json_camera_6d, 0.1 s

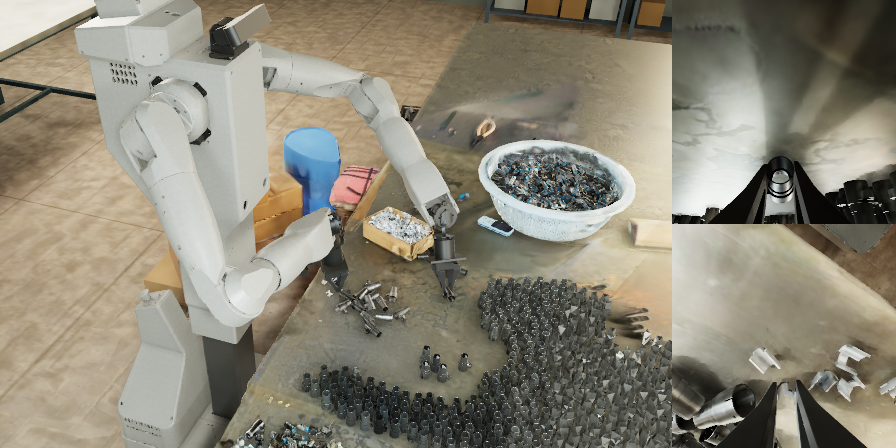R 3 176 2033, 12 84 54, -18 -51 84, 14. L 312 181 2021, 9 98 17, 98 -11 15, 19. Camera 1310, 0 -83 -56
{"right": {"position": [0.003, 0.176, 2.033], "rotation": [-0.976, 0.200, -0.091, -0.183, -0.511, 0.840], "gripper": 0.014}, "left": {"position": [0.312, 0.181, 2.021], "rotation": [-0.169, -0.150, 0.974, 0.982, -0.113, 0.153], "gripper": 0.019}}

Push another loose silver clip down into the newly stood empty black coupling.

{"right": {"position": [0.003, 0.166, 2.025], "rotation": [-0.978, 0.190, -0.089, -0.176, -0.510, 0.842], "gripper": 0.010}, "left": {"position": [0.311, 0.170, 2.013], "rotation": [-0.170, -0.151, 0.974, 0.982, -0.113, 0.154], "gripper": 0.016}}
